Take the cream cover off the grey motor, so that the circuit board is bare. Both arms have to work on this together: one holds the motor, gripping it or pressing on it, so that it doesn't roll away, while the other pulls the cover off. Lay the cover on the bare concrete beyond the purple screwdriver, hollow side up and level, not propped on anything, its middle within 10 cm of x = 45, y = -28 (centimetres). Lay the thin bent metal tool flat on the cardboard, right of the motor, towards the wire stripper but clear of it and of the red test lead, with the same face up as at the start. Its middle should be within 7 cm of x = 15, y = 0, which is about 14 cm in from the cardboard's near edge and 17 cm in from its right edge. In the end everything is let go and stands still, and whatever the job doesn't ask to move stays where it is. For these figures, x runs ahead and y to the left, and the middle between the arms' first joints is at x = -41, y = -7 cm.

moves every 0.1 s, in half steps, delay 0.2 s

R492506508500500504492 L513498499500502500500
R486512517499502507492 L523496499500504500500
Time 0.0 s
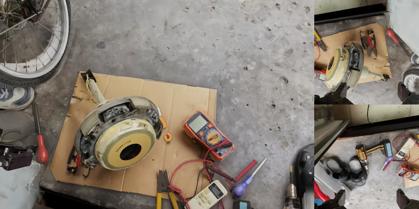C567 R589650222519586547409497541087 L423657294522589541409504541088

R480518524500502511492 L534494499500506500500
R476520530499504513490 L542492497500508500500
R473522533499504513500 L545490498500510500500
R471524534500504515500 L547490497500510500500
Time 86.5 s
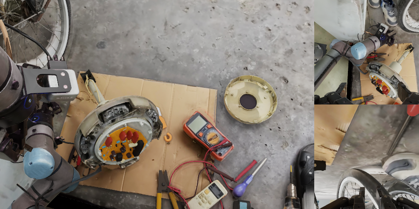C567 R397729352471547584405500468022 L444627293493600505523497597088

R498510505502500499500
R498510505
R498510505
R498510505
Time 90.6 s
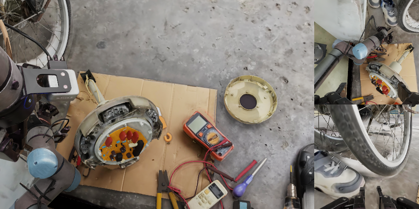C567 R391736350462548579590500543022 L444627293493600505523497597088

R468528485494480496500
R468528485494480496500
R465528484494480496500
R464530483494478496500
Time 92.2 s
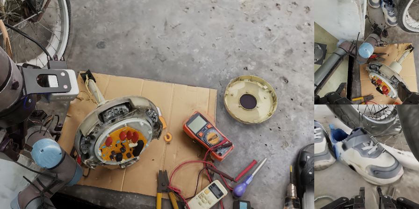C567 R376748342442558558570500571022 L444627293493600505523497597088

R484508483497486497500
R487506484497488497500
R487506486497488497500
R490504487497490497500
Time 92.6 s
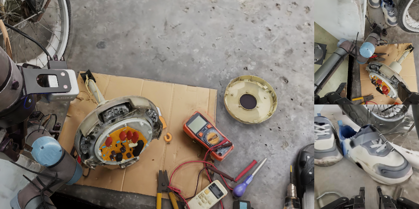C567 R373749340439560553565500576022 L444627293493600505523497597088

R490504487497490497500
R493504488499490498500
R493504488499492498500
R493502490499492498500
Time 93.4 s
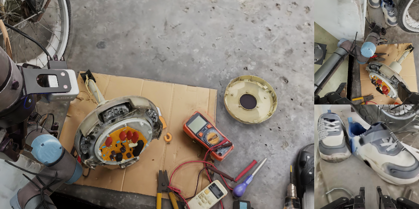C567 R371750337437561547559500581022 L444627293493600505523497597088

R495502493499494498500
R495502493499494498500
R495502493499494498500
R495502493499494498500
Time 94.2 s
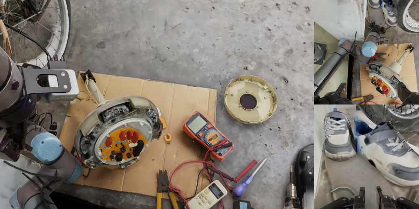C567 R370750335435562543555500583022 L444627293493600505523497597088

R498502496
hold
hold
hold
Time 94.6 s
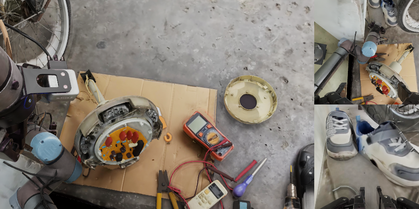C567 R369750335435563542554500584022 L444627293493600505523497597088

R499502498
R497502497498498501500
R497502497
R494504496498496501500
R494504496
R494504496499496498500
R494504496
R495504498499496498500
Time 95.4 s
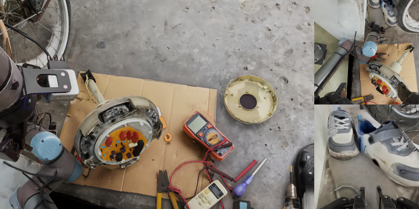C567 R369751334434563541553500585022 L444627293493600505523497597088

R494504496
R494506496500494500500
R494506496
R494506496
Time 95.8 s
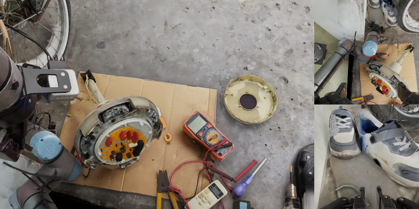C567 R368751334434564540551500586022 L444627293493600505523497597088

R495504498499496498500
R494504496
R494504496499496498500
R494504496
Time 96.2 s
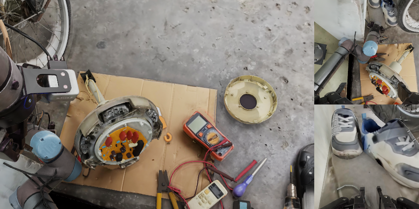C567 R367752333433564538550500587022 L444627293493600505523497597088

R494504496500496500500
R494504496
R494506496
R497508497
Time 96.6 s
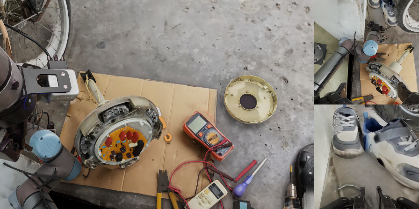C567 R367752333433564537548500587022 L444627293493600505523497597088

R497508499
R497508499
R497508499
R497506499
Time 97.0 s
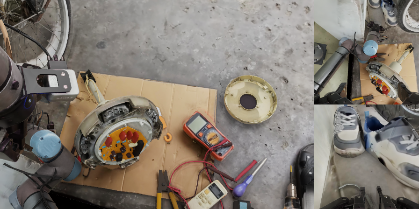C567 R366753333433564537548500588022 L444627293493600505523497597088

R497506499
R497506499
R497504499
R497504499
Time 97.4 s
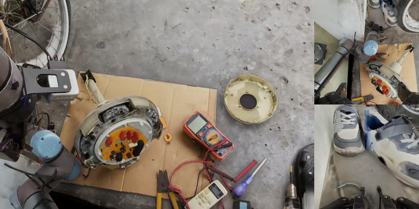C567 R366754333433564537548500588022 L444627293493600505523497597088

hold
R499504498
R499504498
R499506498
R499506498
R499506498
R500500500
hold
R500498500
hold
R499498498
R498496496499498498500
R498496496
R498496494
R500500500500500500500
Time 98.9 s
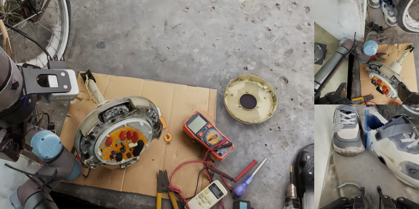C567 R366754333432564537548500588022 L444627293493600505523497597088

hold
hold
hold
hold
hold
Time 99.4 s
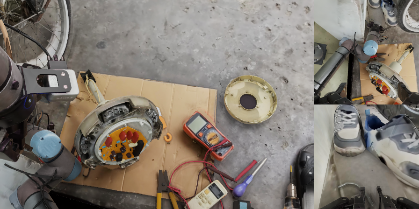C567 R366754333432564536547500588022 L444627293493600505523497597088

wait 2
R499500498
R498498496
R496498495499498498500
R496498495
R496498495
R500500500500500500500
hold
R500498500
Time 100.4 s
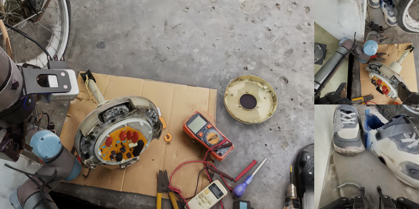C567 R366754333433564537548500588022 L444627293493600505523497597088

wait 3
R500498500
R500496500
R500496500500500500509
R500496500500500500509
R500494500500500500509
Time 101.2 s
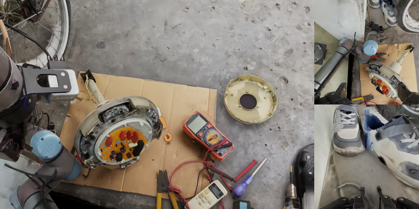C567 R366754333433564537548500588022 L444627293493600505523497597088

R500494500500500500509
R500496500
hold
R500498500
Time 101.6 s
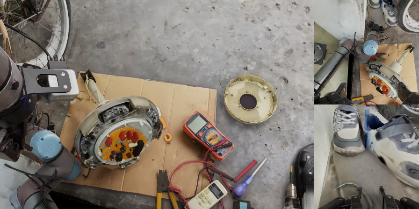C567 R366754333433564537548500588031 L444627293493600505523497597088

R500502500
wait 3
R500504500
R500506500
R500506500
R500508500
R500508500
R500506500
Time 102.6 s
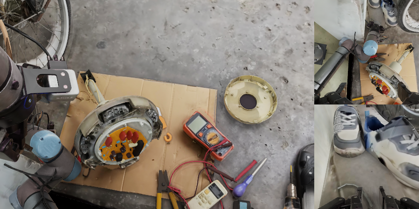C567 R366754333432564537548500588031 L444627293493600505523497597088

hold
hold
hold
R500500500
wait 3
R500500500500500500494
R500498500500500500494
R500498500500500500468
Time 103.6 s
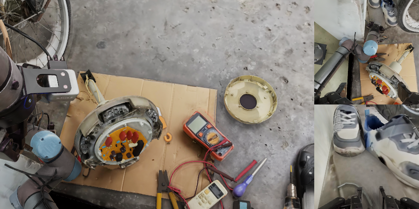C567 R366754333432564537548500588031 L444627293493600505523497597088

R500498500500500500468
R500500500500500500473
R500500500500500500475
R503500501500500500488
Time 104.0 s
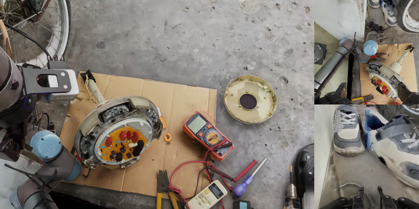C567 R366754333432564537548500588018 L444627293493600505523497597088

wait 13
R506500504500504500500
R509500507499508498500
R515500509497512499500
R518500512498514496500
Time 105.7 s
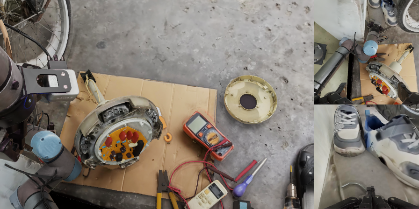C567 R366754333432564537548500588000 L444627293493600505523497597088

R518500512498516496500
R519500514498516496500
R519500514498516496500
R519500514498516496500
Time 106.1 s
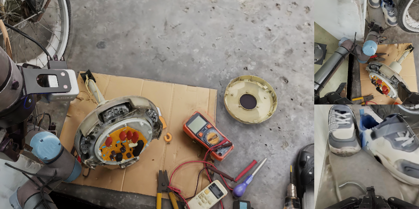C567 R368754334435565540552500585000 L444627293493600505523497597088

R515500511499512498500
R515500509499512498500
R515500509499510498500
R513500510499510498500
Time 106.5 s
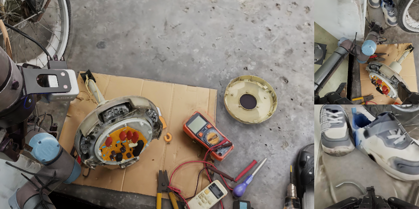C567 R370754335438566543557500582000 L444627293493600505523497597088

R513500510499510498500
R512500508499510498500
R512500508497508499500
R511500506497508499500
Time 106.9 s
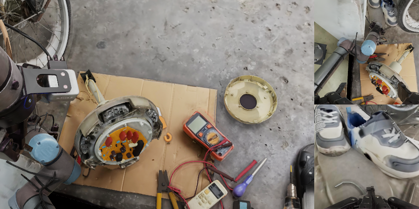C567 R371754336440566546561500579000 L444627293493600505523497597088

R509500507499508498500
R509500507499508498500
R509500507499506498500
R509500505499506498500
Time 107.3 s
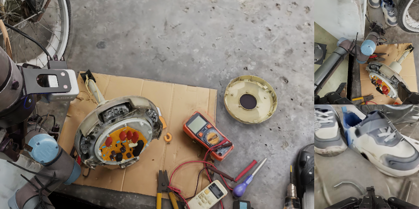C567 R373754337442567547563500577000 L444627293493600505523497597088

R509500505499506498500
R508500503
R506496504
R504494505500504500500
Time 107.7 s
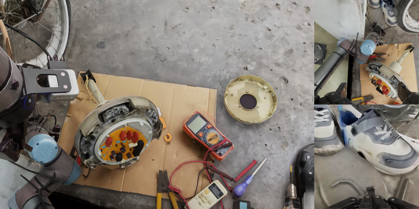C567 R374755338444567548565500576000 L444627293493600505523497597088

R504492505500506500500
R504490505500506500500
R504490505500506500500
R503490503
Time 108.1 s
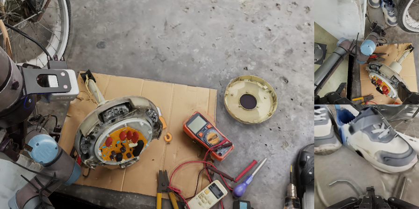C567 R375756338445568549567500575000 L444627293493600505523497597088

R501490502
R501492502
R498492501
R498492501
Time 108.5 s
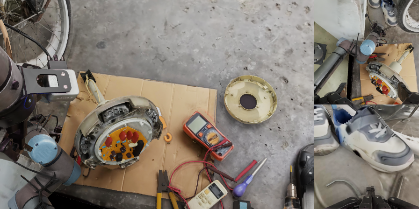C567 R375755339446568550568500573000 L444627293493600505523497597088

R498492501
R498492501
R498494501
hold
hold
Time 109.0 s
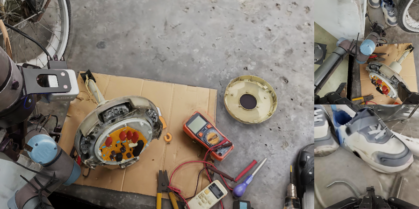C567 R375755339446568550568500573000 L444627293493600505523497597088

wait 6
R502498499
R502494499
R491492493501492502500
R479492487504484505500
R477494486504482505500
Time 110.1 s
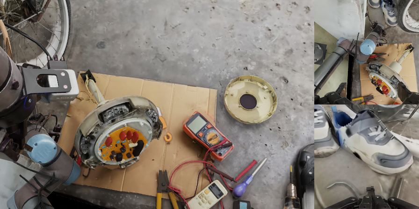C567 R375754339446568550568500573000 L444627293493600505523497597088

R471496484505478507500
R468504481505474507500
R473506483505478507500
R471504484505476507500
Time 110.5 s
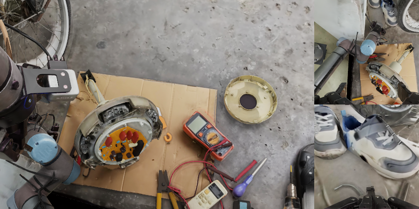C567 R372752337441566547563500578000 L444627293493600505523497597088

R471504484505476507500
R477504486505478507500
R483508490502484506500
R491512495502490504500
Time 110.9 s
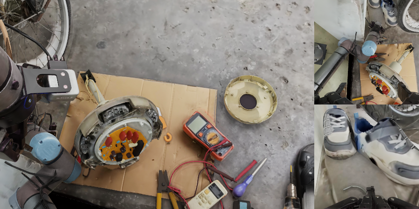C567 R368752335435563542554500584000 L444627293493600505523497597088

R497514497
R500514500
R503514501
R503512501
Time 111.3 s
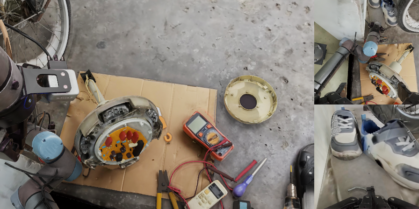C567 R366753334431561539550500587000 L444627293493600505523497597088

R503510501
R503508501
R507508506500504500500
R510506509500508500500
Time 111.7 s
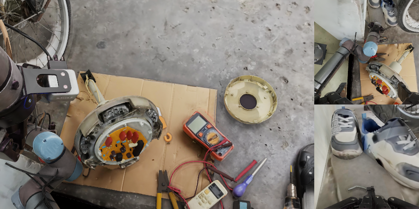C567 R366753334431561539550500587000 L444627293493600505523497597088

R512506512500510500500
R514506513500514500500
R515504515500514500500
R514502513500514500500
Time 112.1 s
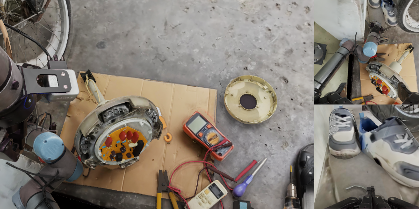C567 R367754335432561541552500586000 L444627293493600505523497597088

R513502510500512500500
R513502510500510500500
R513502510500510500500
R512502508500510500500
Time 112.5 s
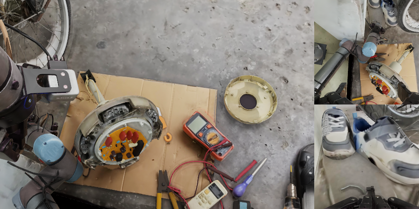C567 R369754337434561544556500583000 L444627293493600505523497597088

R512502508500510500500
R510502509500510500500
R510502509500508500500
R508502508500508500500
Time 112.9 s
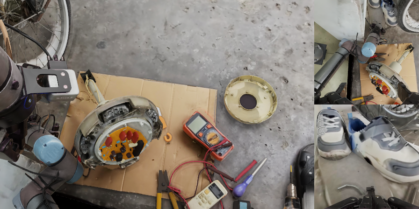C567 R370754338436560547559500580000 L444627293493600505523497597088

R507500506500506500500
R506498504500506500500
R506498504
R504498505500506500500
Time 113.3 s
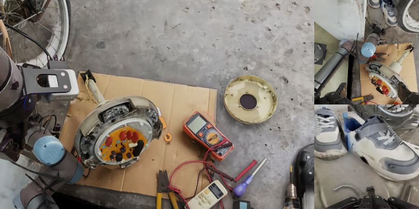C567 R371754339437560549562500578000 L444627293493600505523497597088

R504496505501506502500
R504494505501506502500
R503496503501506502500
R504496505501506502500
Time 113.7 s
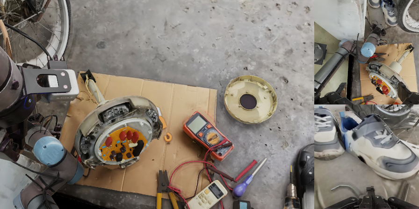C567 R372755340438560551564500577000 L444627293493600505523497597088

R504496505500506500500
R504496505500506500500
R503496503
R503496501
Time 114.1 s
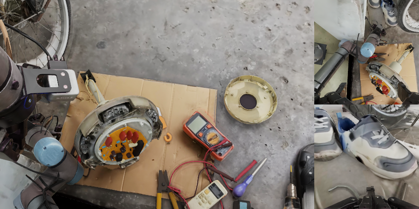C567 R373755340439560552565501576000 L444627293493600505523497597088

R500496500
R499494498
R499494498
R499494498
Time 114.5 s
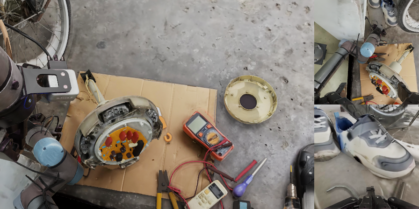C567 R373755341440560553567500574000 L444627293493600505523497597088

R499496498
hold
hold
hold
hold
